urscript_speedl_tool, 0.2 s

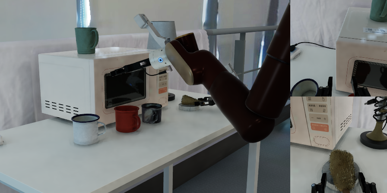R 237 373 1588, -93 17 34, 34 -1 94, 65. L -92 189 1241, -83 34 44, 47 0 88, 39. Camera 407, 0 21 98, 100 0 0

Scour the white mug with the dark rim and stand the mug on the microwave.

speedl(in_tool([0.000, 0.000, 0.000, 0.00, 0.00, 0.00]), a=5) # right
rq_move(19) # right
speedl(in_tool([-0.124, -0.071, -0.023, 0.25, -0.02, -0.12]), a=5) # left
rq_move(114) # left
